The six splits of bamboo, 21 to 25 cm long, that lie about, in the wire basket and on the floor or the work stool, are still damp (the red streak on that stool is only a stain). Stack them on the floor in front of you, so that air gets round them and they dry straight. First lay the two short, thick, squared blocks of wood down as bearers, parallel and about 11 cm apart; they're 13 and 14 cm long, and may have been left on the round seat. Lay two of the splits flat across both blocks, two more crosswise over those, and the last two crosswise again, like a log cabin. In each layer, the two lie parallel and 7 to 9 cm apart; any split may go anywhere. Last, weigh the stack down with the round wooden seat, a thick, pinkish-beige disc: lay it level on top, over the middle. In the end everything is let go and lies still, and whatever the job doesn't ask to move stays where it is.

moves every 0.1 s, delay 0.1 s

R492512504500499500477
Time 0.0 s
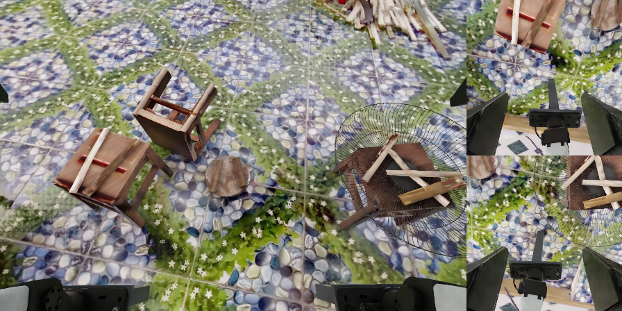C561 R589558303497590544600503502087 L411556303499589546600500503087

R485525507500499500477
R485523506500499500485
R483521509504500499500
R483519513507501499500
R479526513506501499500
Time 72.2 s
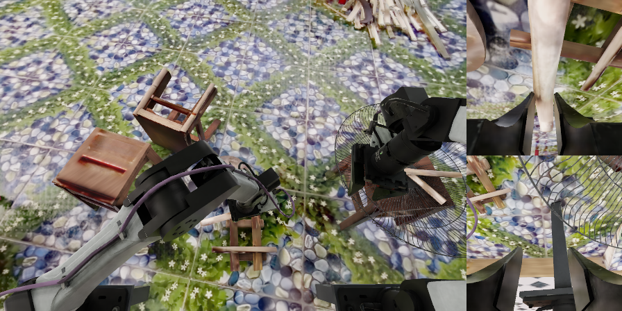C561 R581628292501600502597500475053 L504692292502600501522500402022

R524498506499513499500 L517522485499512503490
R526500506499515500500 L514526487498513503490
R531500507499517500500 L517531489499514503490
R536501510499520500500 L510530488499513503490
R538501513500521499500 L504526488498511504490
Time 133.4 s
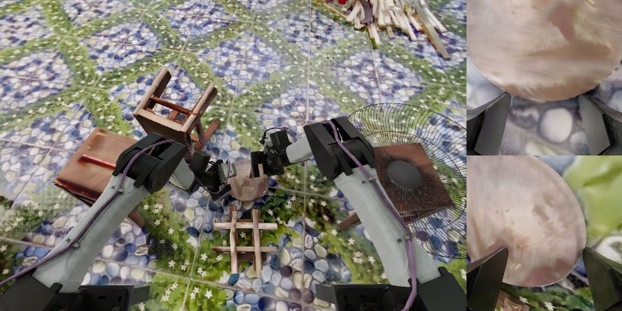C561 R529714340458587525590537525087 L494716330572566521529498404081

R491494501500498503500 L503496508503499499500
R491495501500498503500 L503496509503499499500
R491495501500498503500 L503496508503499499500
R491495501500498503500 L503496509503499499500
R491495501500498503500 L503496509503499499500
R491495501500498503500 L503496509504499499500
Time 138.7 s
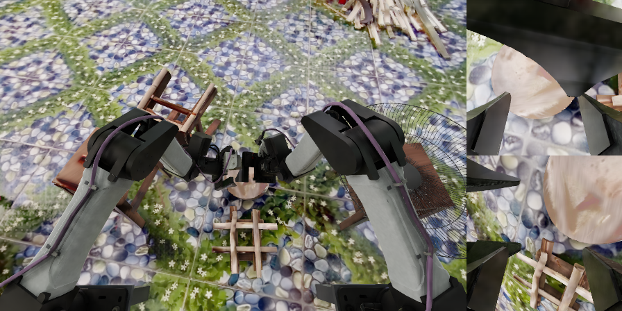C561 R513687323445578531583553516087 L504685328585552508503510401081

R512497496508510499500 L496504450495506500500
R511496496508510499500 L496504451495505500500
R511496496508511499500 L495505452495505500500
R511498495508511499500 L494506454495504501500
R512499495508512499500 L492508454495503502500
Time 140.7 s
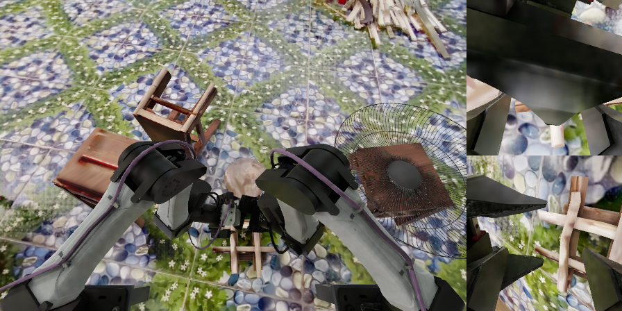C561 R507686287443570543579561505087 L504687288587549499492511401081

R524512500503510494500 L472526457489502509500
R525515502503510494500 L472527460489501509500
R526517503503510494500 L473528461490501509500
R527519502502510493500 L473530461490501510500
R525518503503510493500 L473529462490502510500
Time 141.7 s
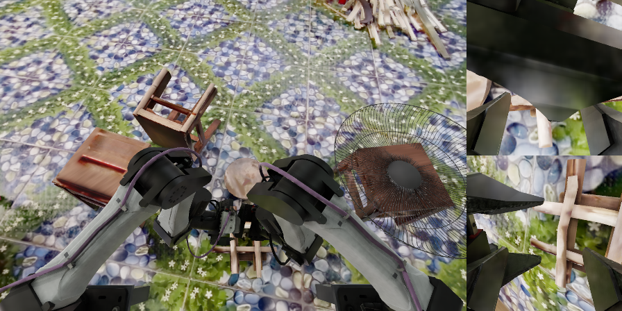C561 R508689282445572543580560503087 L504691283586551497491510401081

R520509509503508495500 L477520471491501508500
R515505509503506496500 L484513479494501506500
R510502507502505498500 L492506489496501503500
R506500504 L496503496
R504501500 L497502497
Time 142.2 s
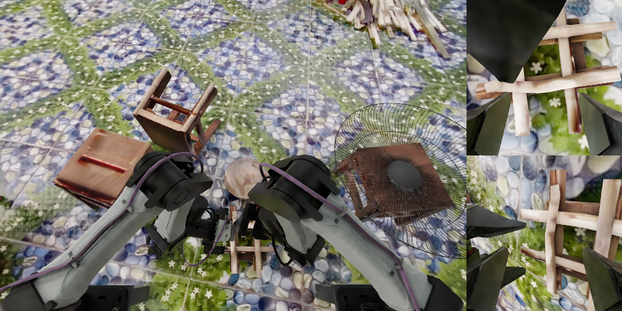C561 R512691285451572549582557500087 L498695276583556493490503401081

R502501498 L497502498
R501501497 L498501499
R501501498
R501501498
hold
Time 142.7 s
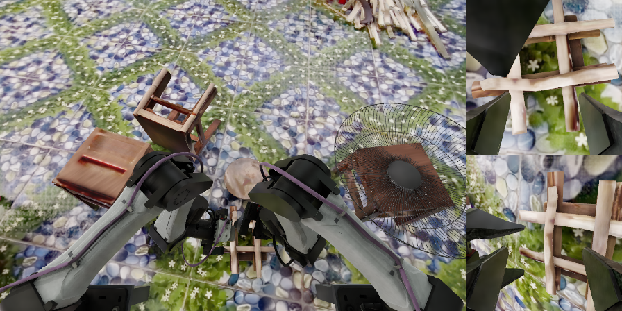C561 R512691285451572549583556499087 L498696275582557492490501401081

hold
hold
hold
hold
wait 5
R508500502 L491499504500500500460
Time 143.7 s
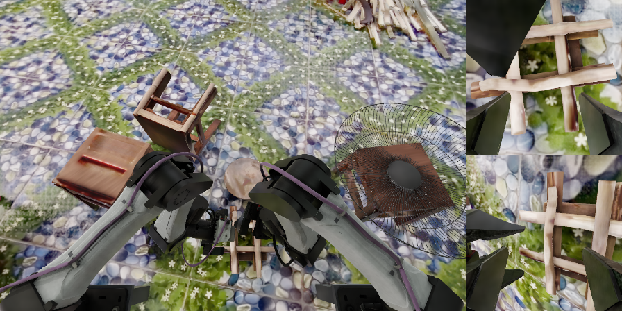C561 R513691285451572549583556499087 L498696275582556492490500401081

R515499505 L482498508501500500460
R524499516500498498500 L477498513498497502460
R525498525502494497500 L478498516495495504464
R519497525503492497500 L487496515495496504470
R512498529503488496500 L494493517493495504488
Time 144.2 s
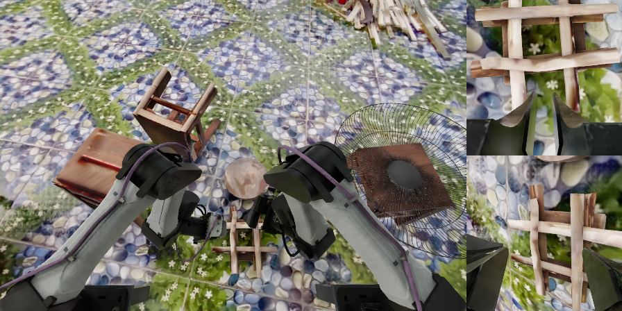C561 R522692290455574550584554494087 L490698277580559493494495400010

R504497536504486495500 L500490522493494504500
R499495544504485495500 L503489527493492505500
R498494550505485494500 L503490529491490506500
R500497547503485493500 L503491530490487507500
R501500541501485492500 L502493530490486508500
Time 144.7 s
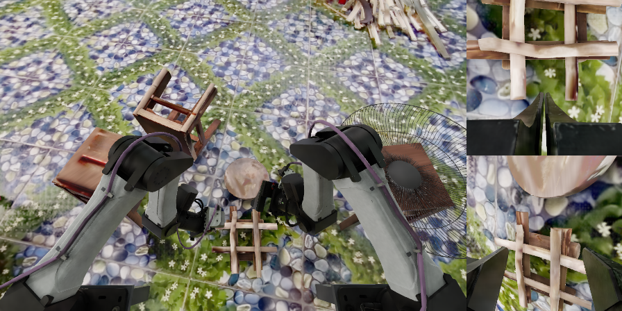C561 R528693305456576548587549502087 L487698279576564490502483402002

R501501541500485492500 L501494530490485509500
R500500542500485492500 L500494532490484509500
R499497544501486492500 L500493533491483510500
R499498544500486492500 L501493535491483510500
R501500543500486492500 L501493535491482510500
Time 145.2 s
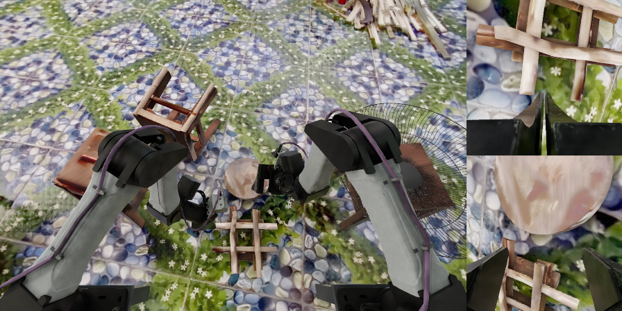C561 R530696322457579544590541514087 L486698285572569491517469406002

R501502542499486492500 L502492535492482510500
R503511536498487492500 L501492535492481511500
R505523527496487491500 L502491537491480511500
R506527514494488491500 L502490536493482510500
R505527503494490493500 L502490538492480511500
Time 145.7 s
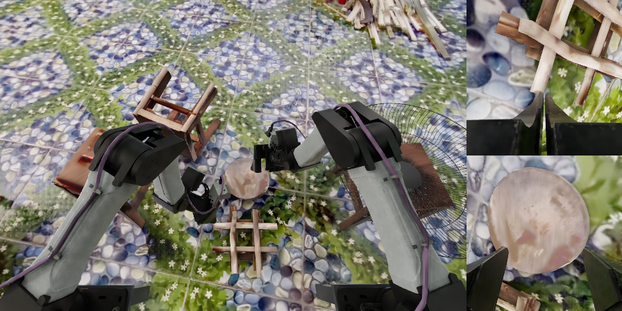C561 R530698343459580543591533526087 L486700291566575492536460416002

R503524498495492495500 L501490539491478512500
R500517497497493497500 L502490542491475513500
R499509498498495499500 L502490542490474513500
R498501500499496500500 L500491540490473514500
R497497504500496500500 L499493538489472514500
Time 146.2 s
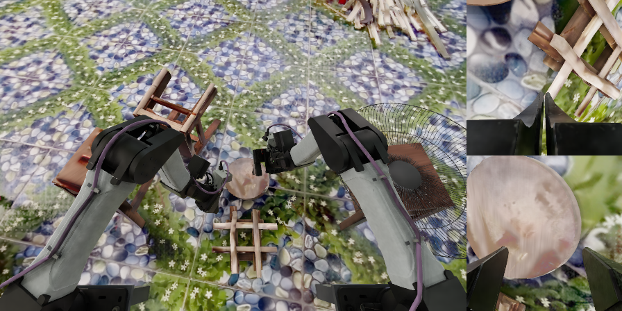C561 R532706342461584537591529529087 L487700300558581496558455432002

R497497504500497500500 L497495536489471515500
R497497504500497500500 L495498533489471515500
R497497504 L493501530489470515500
R498499502 L491505526488470515500
L489509523488469516500
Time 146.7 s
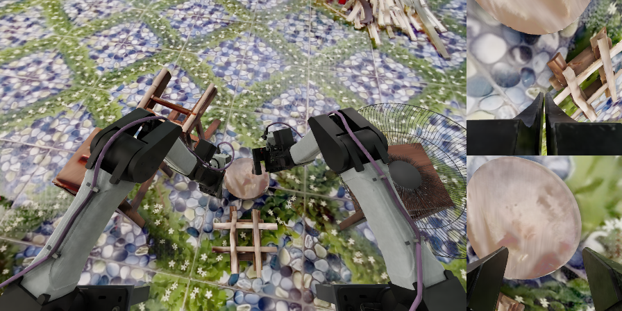C561 R531705343460584536590529531087 L490698313549587502579456457002

L489510523488469516500
L489510523490469516500
L490509525491469515500
L489510525492468515500
L489511525492468515500
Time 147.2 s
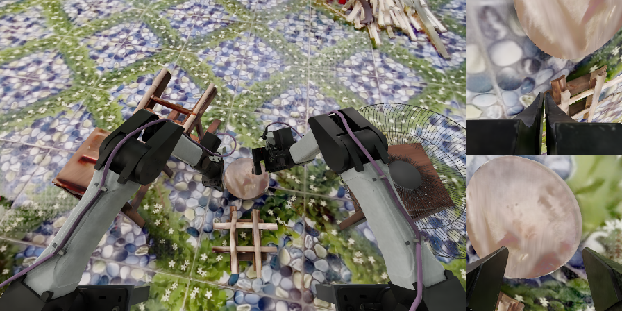C561 R531705343460584536590529532087 L491701321538593505592463490002

L488509518494476513500
L488510515495477512500
L488510513496478512500
L489511515497478512500
L489508513499483510500
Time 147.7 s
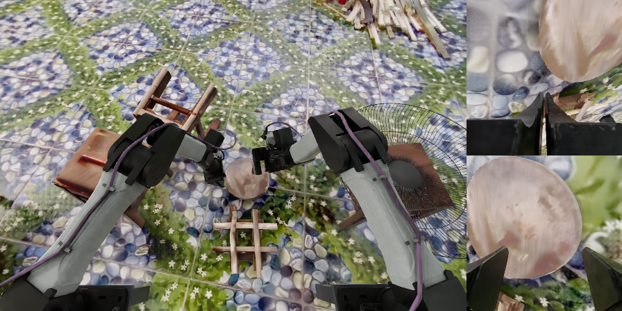C561 R531705343460584536590529532087 L491704325528596506594471516002

L490507510499487509500
L491507509500490508500
L492509509501491507500
L491510508501492507500
L492510508501492507500
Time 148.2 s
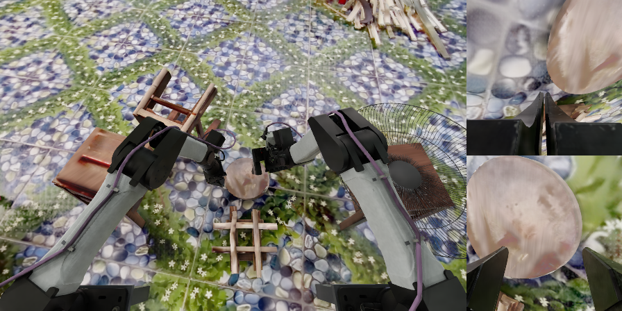C561 R531706343460584536590529532087 L490707327524597506593475527002

L493507510501494506500
L494503510502495506500
L494501509502496506500
L493500509502496506500
L493500509502496505500
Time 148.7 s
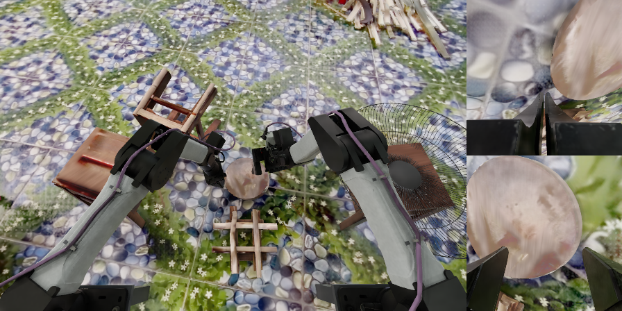C561 R531706343460584536590529532087 L490709327523597506593477530002

L494500509502496505500
L495500507502497505500
L495500505501498504500
L496501501
L498502499
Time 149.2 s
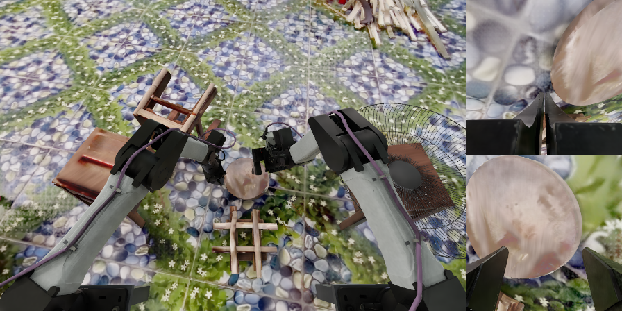C561 R531706343460584536590529532087 L489709329518598509593480532002

L499502498
L500501499
hold
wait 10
R500505500 L501504501
R500510501 L502509501
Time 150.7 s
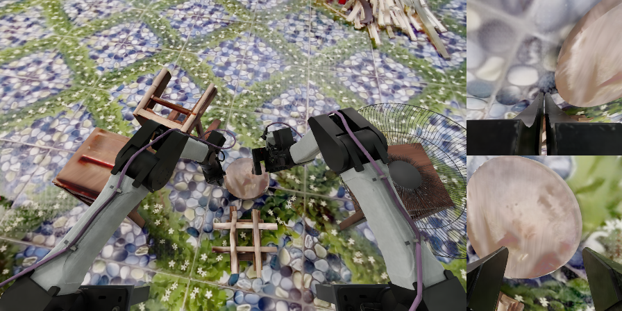C561 R531706343460584536590529532087 L488710329517598509593481532002

R500514500 L502514500
R501514500 L500516496
R501511500 L500515494
R500507502 L500510495
R500505503 L501508497
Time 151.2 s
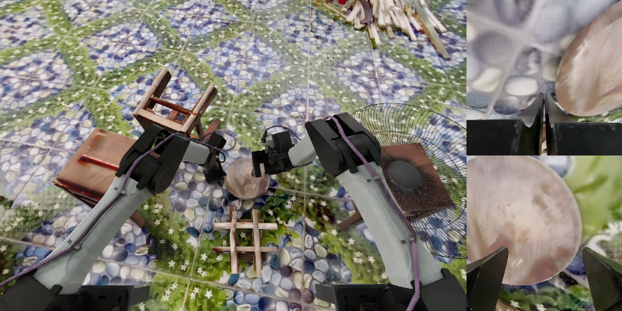C561 R531711342460585535590529532087 L488714330517598509593481532002

R500506503 L502508498
R500506502 L502508497
R501506501 L500508495
R501505501 L499508494
R500503502 L500506495
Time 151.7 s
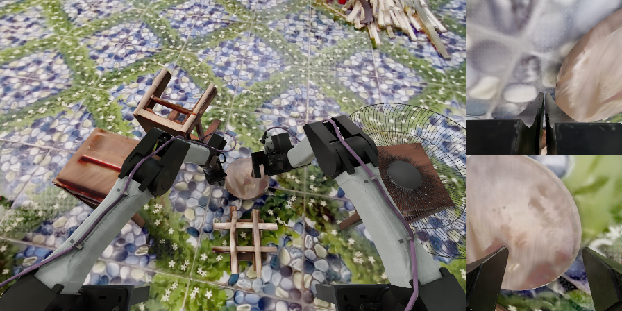C561 R531713343460585535590529532087 L489716330518598510593480532002

R500501502 L500504496
L500503495
L500502496
L500502496
L500502496
L500502496
L500502496
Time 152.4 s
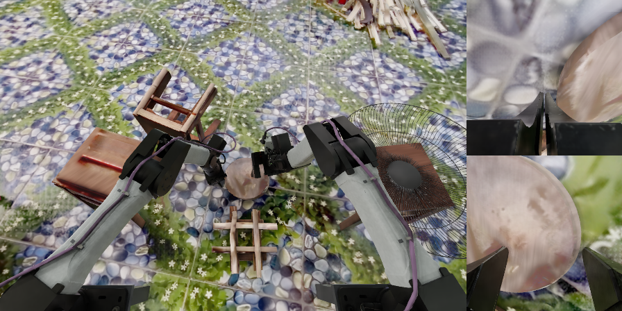C561 R531713343460584536590529532087 L489717330517598510593481532002

L500501497
L501501498
hold
hold
hold
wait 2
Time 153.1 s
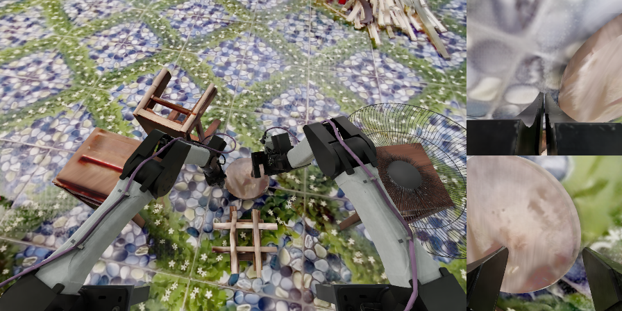C561 R531713343460584536590529532087 L489718329517598509593481533002

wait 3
R491499495499499502500 L512494509504499497500
R480497491498498504500 L523489517509499495500
R479497490498497504500 L526488519510499495500
R472496487497497506500 L533483527513499494500
R466495483497496507500 L537478534516499492500
R466495483497496507500 L538476537516498491500
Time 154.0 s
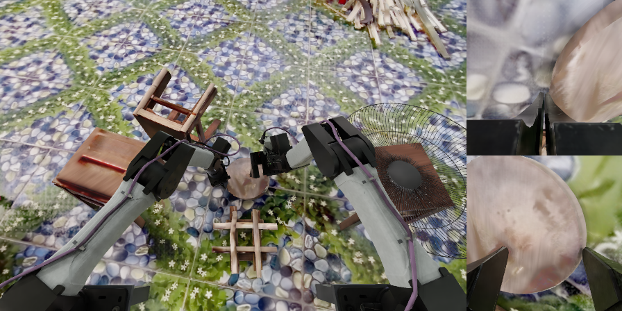C561 R530713343459584536590531531087 L492718329516598511593481532002

R471499476494496506500 L536475541517500491500
R475503468491497505500 L534474544518502491505
R474500471488499504500 L533473547520506490505
R472497474485501503500 L533473549521510490505
R471495475482504503500 L531472553523514490505
